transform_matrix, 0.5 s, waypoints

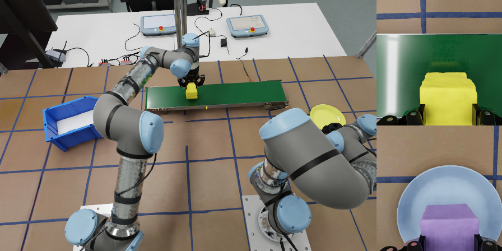R 254 -638 90, 0 0 -100, 1 -100 0, 52. L 669 -49 143, 0 0 -100, 1 -100 0, 51. Camera -124 -11 1096, 51 -1 -86, -5 -100 -2
right matrix: 1.000 0.005 0.003 0.254 0.005 -1.000 -0.001 -0.638 0.003 0.001 -1.000 0.090; gripper: 0.052
left matrix: 1.000 0.006 -0.003 0.669 0.006 -1.000 0.004 -0.049 -0.003 -0.004 -1.000 0.143; gripper: 0.051

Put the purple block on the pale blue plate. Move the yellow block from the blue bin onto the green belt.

right matrix: 1.000 0.011 -0.001 0.254 0.011 -1.000 -0.001 -0.642 -0.001 0.001 -1.000 0.055; gripper: 0.011
left matrix: 1.000 0.004 -0.003 0.669 0.004 -1.000 0.003 -0.049 -0.003 -0.003 -1.000 0.125; gripper: 0.011
